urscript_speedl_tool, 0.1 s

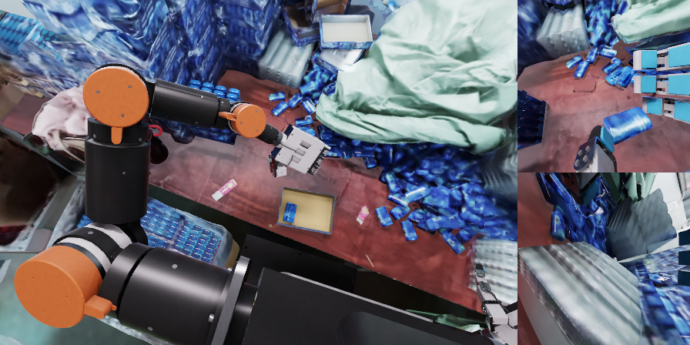R 664 793 -6, 23 61 76, -91 40 -5, 142, tips -101 -34 149, -164 -200 127, -134 -219 125, -105 -237 123. L 95 836 356, -21 71 67, 98 16 14, 44, tips -100 58 140, -110 133 142, -71 129 132, -41 137 124. Camera 939, 0 95 33, 100 0 0

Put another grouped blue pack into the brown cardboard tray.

speedl(in_tool([0.000, 0.000, 0.000, 0.00, 0.00, 0.00]), a=5) # right
rq_move(1) # right
set_thumb([0.000, 0.000, 0.000]) # right
set_index([0.000, 0.000, 0.000]) # right
set_middle([0.000, 0.000, 0.000]) # right
set_ring([0.000, 0.000, 0.000]) # right
speedl(in_tool([-0.211, 0.070, -0.170, -0.82, -0.14, 0.53]), a=5) # left
rq_move(179) # left
set_thumb([0.000, 0.000, 0.000]) # left
set_index([0.000, 0.000, 0.000]) # left
set_middle([0.000, 0.000, 0.000]) # left
set_ring([0.000, 0.000, 0.000]) # left
